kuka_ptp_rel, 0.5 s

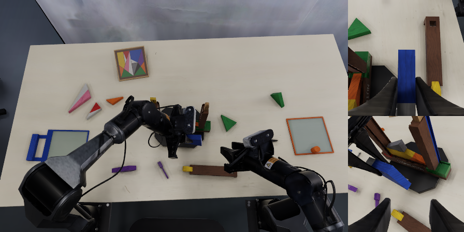R joints 17 41 -28 35 42 -17, 175 -154 219, 54 54 -65, 39 -84 -38, 38. L joints -35 98 -69 -42 52 79, 227 -40 171, -8 -60 -79, -99 11 1, 16. Camera 7 6 907, 37 0 -93, -3 -100 -1

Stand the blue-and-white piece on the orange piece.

R: PTP_REL {A1 -0.04, A2 -0.08, A3 0.22, A4 0.26, A5 -0.23, A6 -0.13}
R: GRIP(39.2)
L: PTP_REL {A1 4.58, A2 12.30, A3 -17.08, A4 4.65, A5 6.10, A6 -0.60}
L: GRIP(0.0)
